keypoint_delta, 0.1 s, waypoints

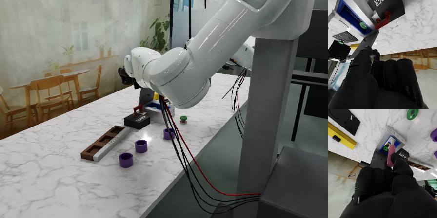R 21 321 1064, -27 92 -29, 82 6 -57, 16, tips 9 -122 197, 5 -152 195, -9 -122 125, 3 -126 100, 12 -121 79. L -109 331 1049, 37 76 53, -82 -1 58, 14, tips -14 130 215, -13 150 195, -22 125 120, -8 126 111, 4 126 102. Camera 496, 0 39 92, 100 1 0

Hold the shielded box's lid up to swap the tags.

R550491589512502493488500509t498500501i500500500 L530515480507501492490501505t499500500i500501500
